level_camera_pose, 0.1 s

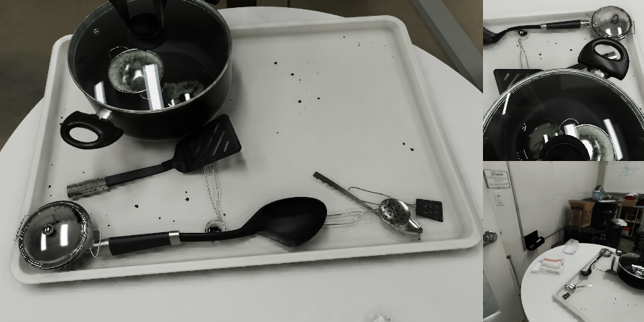R -138 373 415, -2 80 -59, -100 -1 2, 42. Camera 539, 0 89 45, 100 1 0
R466593354498580441400499502042

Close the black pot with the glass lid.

R473593352502579439400500498000
